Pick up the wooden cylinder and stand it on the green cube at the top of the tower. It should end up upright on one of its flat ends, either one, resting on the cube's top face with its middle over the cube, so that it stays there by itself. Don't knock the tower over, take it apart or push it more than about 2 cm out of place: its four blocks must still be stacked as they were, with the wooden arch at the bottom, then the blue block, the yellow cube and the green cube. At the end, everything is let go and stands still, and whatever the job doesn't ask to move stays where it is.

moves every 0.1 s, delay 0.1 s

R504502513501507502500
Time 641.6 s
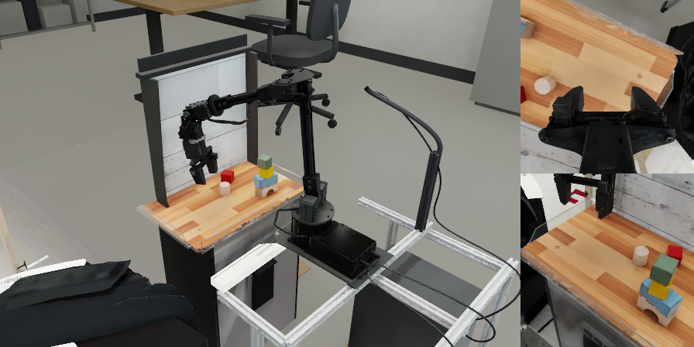C530 R466650501516599495462502408056

R506503524502514505500
R508509531502516505500
R510514532501516504500
R510514529501514503500
R509518527501514503500
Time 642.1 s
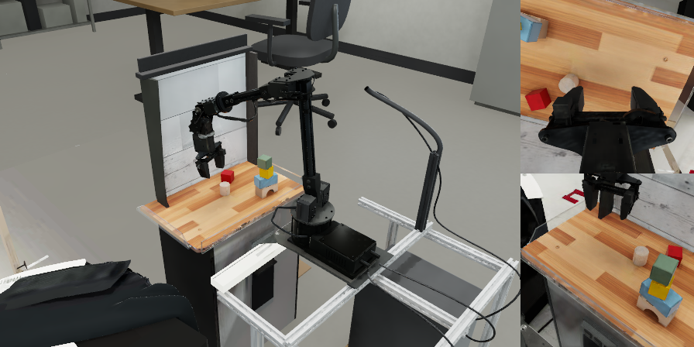C530 R469653515508600497444502417056

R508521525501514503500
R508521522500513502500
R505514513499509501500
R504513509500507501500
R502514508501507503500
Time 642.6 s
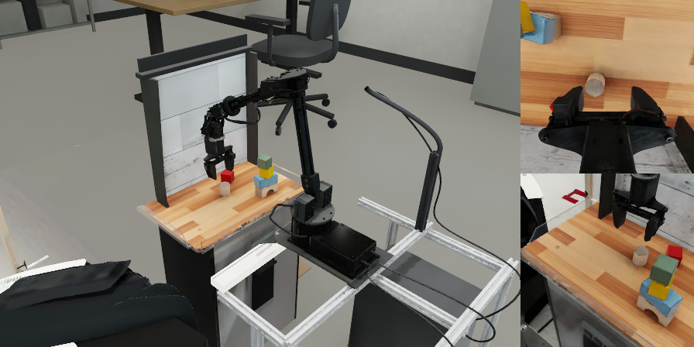C530 R472661525504600500432502426056

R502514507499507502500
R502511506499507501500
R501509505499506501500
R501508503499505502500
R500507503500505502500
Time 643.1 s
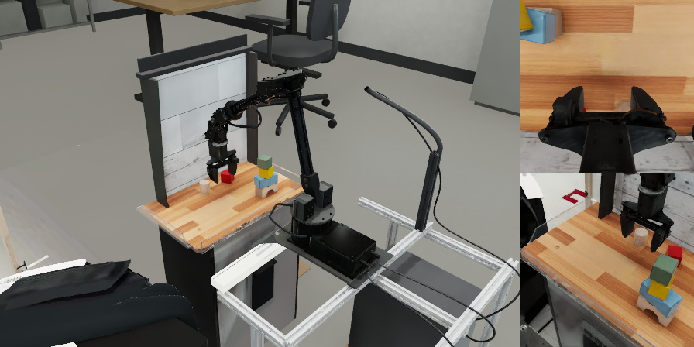C530 R474666528502600501428502431056

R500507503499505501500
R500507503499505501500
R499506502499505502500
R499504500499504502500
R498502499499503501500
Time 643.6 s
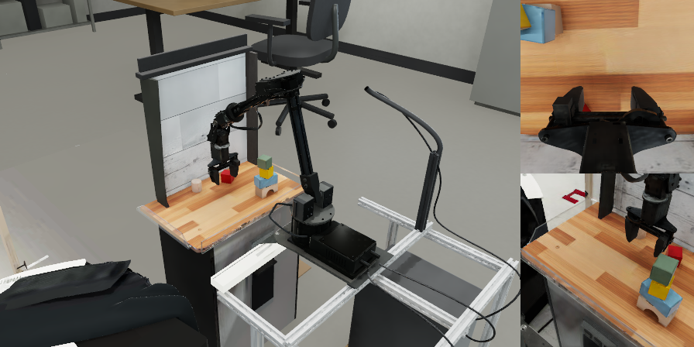C530 R474668530501600502425502433056

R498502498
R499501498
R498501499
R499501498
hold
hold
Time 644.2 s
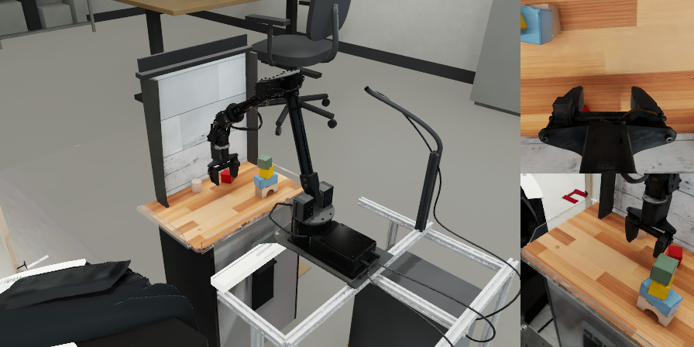C530 R474669530501600501424501435056

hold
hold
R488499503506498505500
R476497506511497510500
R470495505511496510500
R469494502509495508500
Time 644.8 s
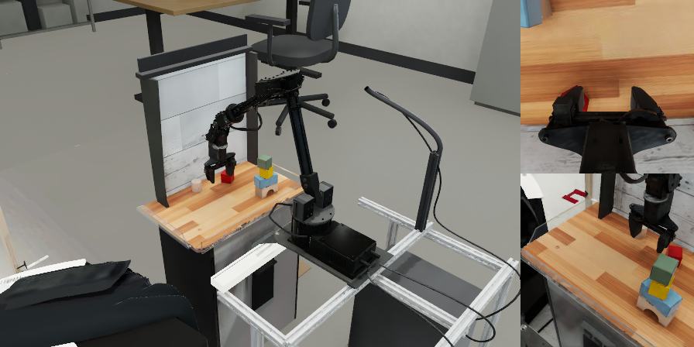C530 R468668533491599511424500436056

R472494501508494506500
R479495501506496504500
R482498501505497504500
R483501502506496504500
R485502501506496503500
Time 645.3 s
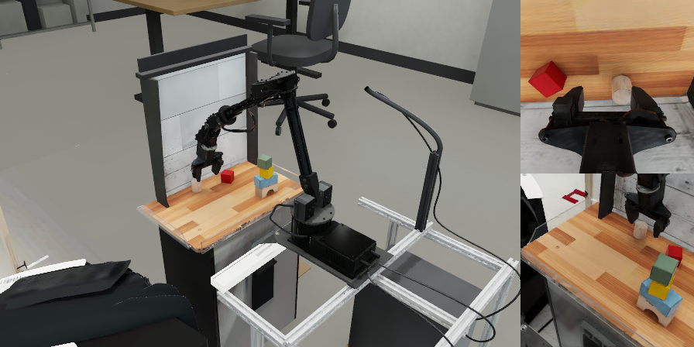C530 R460668534481596520425499434056

R487500501505496502500
R487500500504496502500
R488499501504496502500
R488500501504497502500
R488500501504497502500
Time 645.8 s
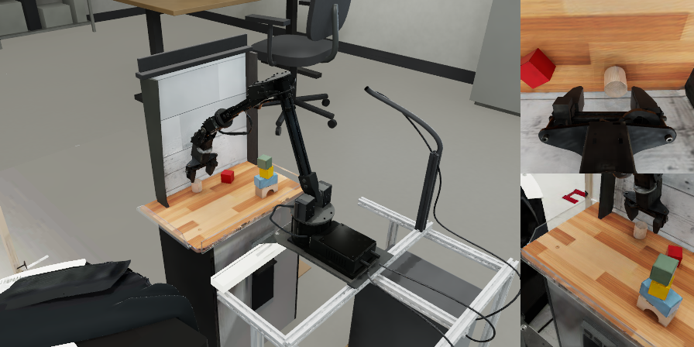C530 R455668535477594524426499432056

R491500500503497501500
R494499498502497500500
R495498499502497500500
R494498499502497500500
R495498499502497500500
R495498498502497500500
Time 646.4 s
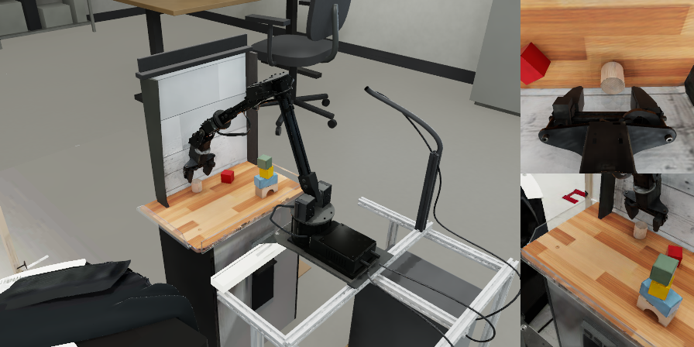C530 R454669535476594526427500431056

R496498499
R497498500
hold
hold
hold
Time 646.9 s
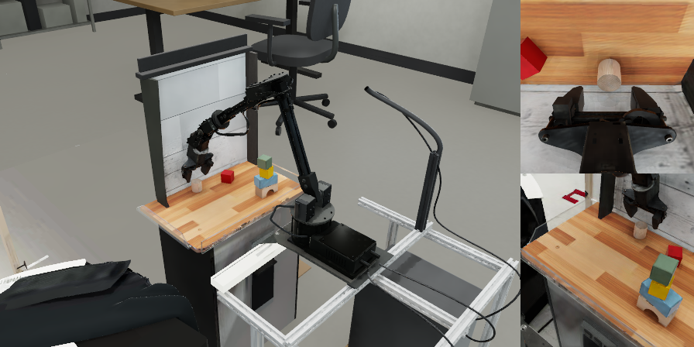C530 R453668535475593526428501430056

R502508499
R502513499
R503515498
R504513498
R504510497
R503509497
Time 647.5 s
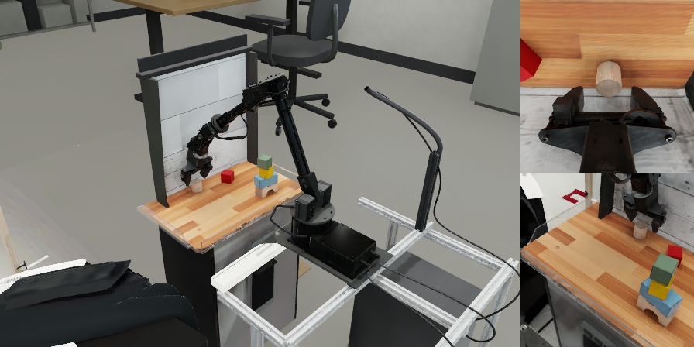C530 R452672536473592528429501430056

R503510498
R503511498
R503511498
R503509498
R504506497499500499460
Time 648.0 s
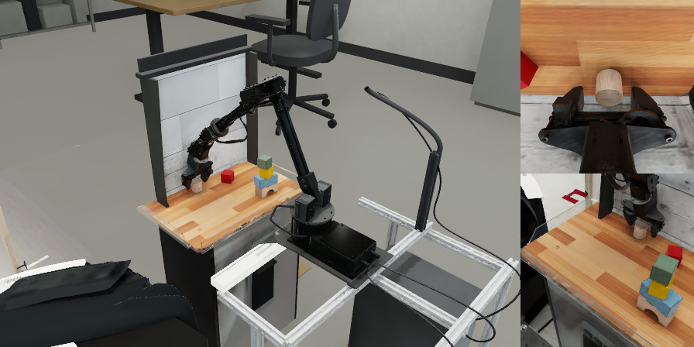C530 R452675536473592528429501430056

R504503498499501499460
R503503498499501499460
R502502498499500499473
R502502498499500499473
R502502499499500500473
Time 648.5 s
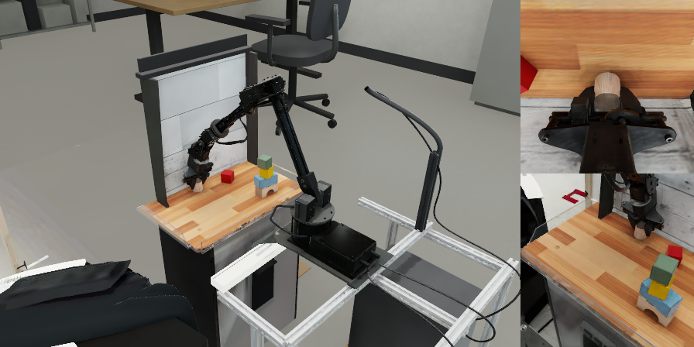C530 R452676536474592528428500430027

R501502498
R501501499
R502502499
hold
R504486499
R507471499
R517459499
R524448501
R534450502502502502490
R541454503502502502490
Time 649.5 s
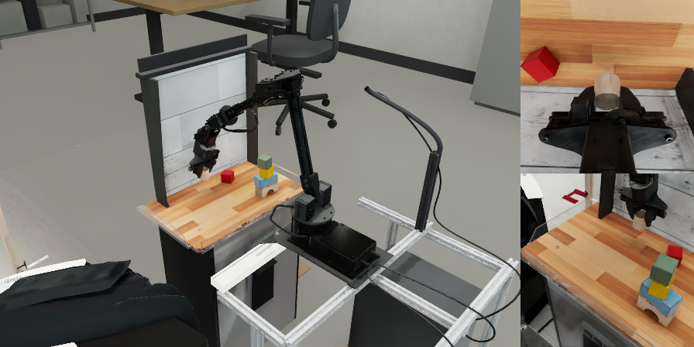C530 R462660532475593526430502429027

R546460501501502502490
R549463501502503503490
R545472501502503502490
R540479501501503502490
R534484501501503502490
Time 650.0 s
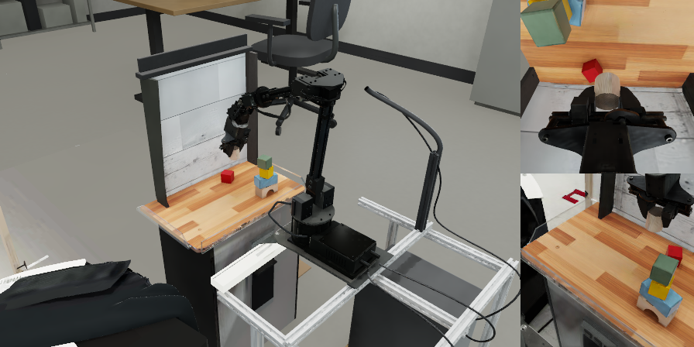C530 R483646530475593526430501428027

R524488502501503502490
R520493502
R520496501
R520497500
R517496501
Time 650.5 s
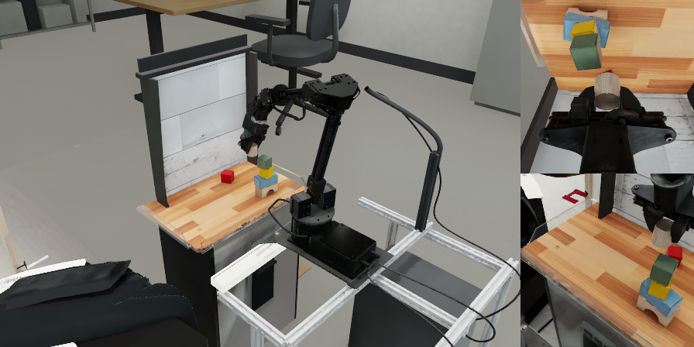C530 R493644529475593527430501429027

R514497501
R511497501
R509497501
R510497501
R510497501
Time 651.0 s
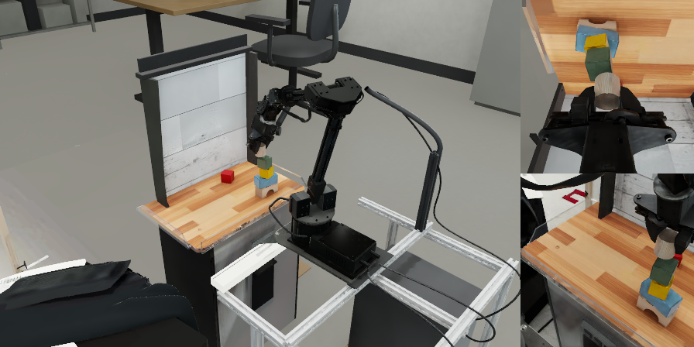C530 R498644529475593527429501429027

R510497501
R506496502
R503497502
R502497502
R502497502
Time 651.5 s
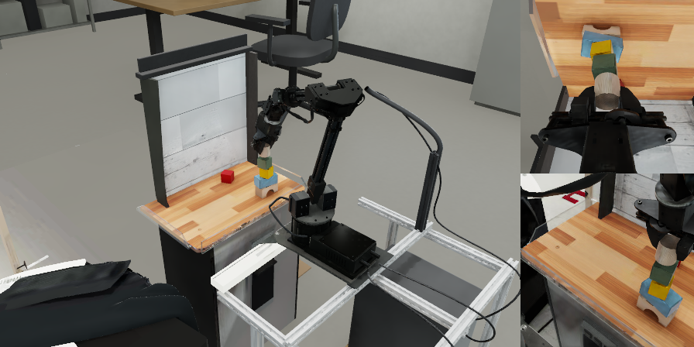C530 R500644529475593527429501429027

R502497502
R502497502
R501497501
R501498501
hold
hold
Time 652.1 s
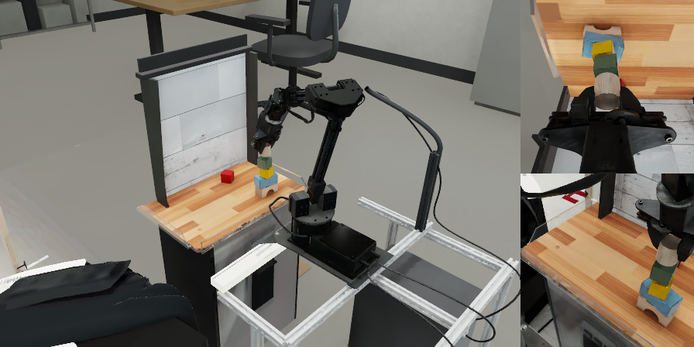C530 R501644529475593527428501430027

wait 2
R498502500
R496505501
R495506502
R495506501
R496507501
R496508500
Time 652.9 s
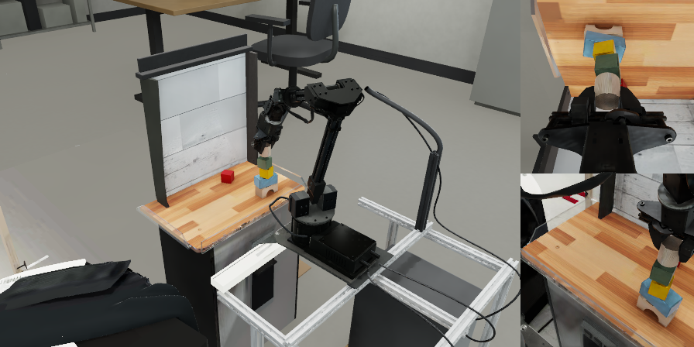C530 R501645530475593528428501430027

R497505499
R497503498
R497502499
R497502499
R497502499
R497502499
R497502499
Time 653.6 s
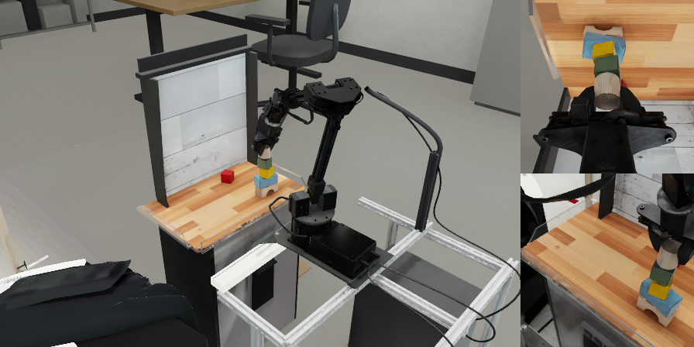C530 R500646530475593527428501430027

R498501500
hold
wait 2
R500501500500500500529
R500500500501500500529
R500500500500500500523
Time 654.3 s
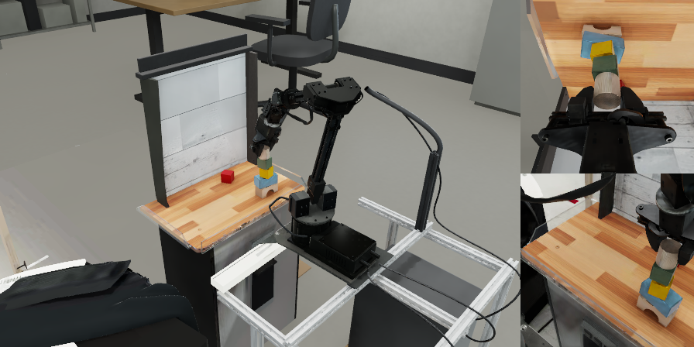C530 R500646530475593527429501430041

R500500500500500499506
hold
hold
hold
R502487498
R504474496
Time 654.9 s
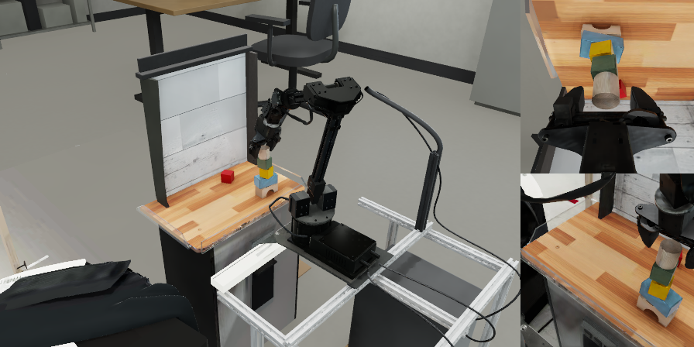C530 R500647529475593525428499430055

R508468491
R510465488
R508477493
R504490500
R503497501
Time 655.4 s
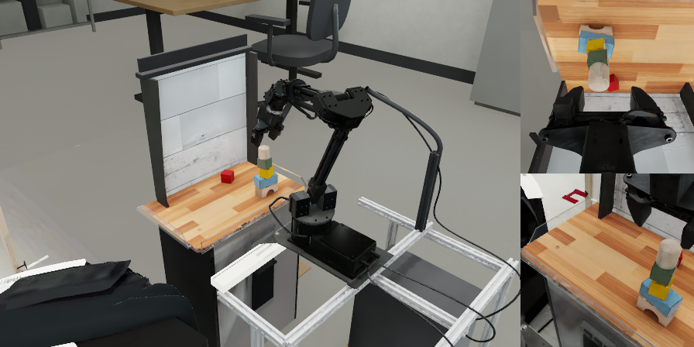C530 R501636524474593526429500429055

R503498502
R503498502
R503498501
R502498501
R502498501
R501499501
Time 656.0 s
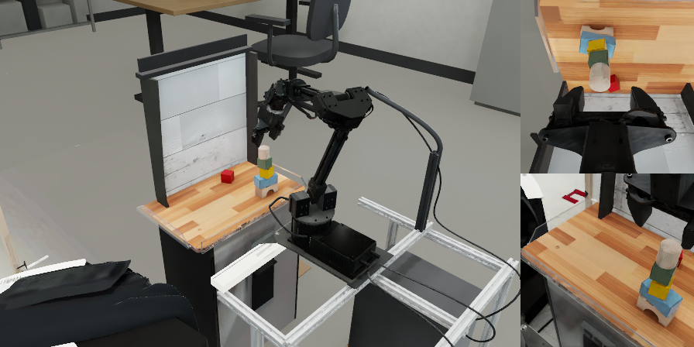C530 R501635524474593526429500429055

hold
hold
hold
hold
hold
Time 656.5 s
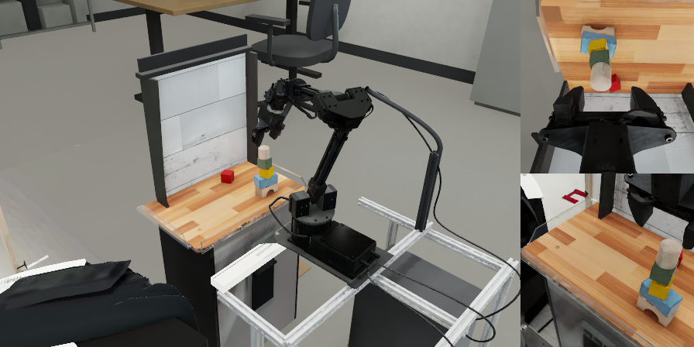C530 R502635525475593526429501430055

hold
hold
hold
hold
hold
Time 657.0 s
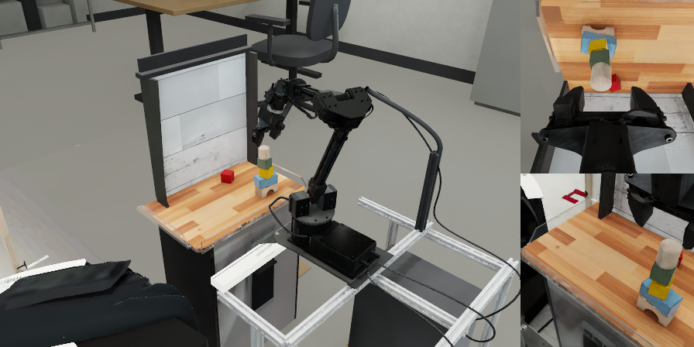C530 R502635525475593526429501430055

hold
hold
hold
hold
hold
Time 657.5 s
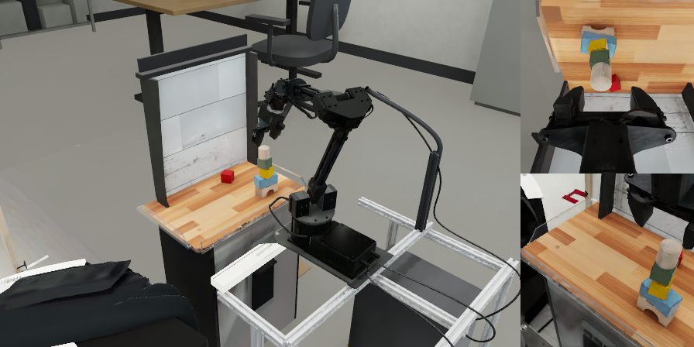C530 R502635525475593526429501430055

done
